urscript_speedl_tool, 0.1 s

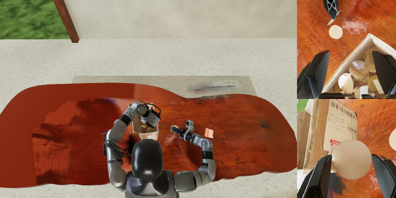R 143 998 456, -67 43 61, 60 79 10, 49. L 28 918 463, 55 83 -11, -65 34 -68, 56. Camera 1117, -1 82 57, 100 2 0

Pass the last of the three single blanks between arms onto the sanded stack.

speedl(in_tool([-0.008, 0.041, 0.010, -0.63, -0.11, -0.36]), a=5) # right
rq_move(122) # right
speedl(in_tool([-0.025, 0.033, -0.005, -0.30, -0.30, 0.08]), a=5) # left
rq_move(85) # left
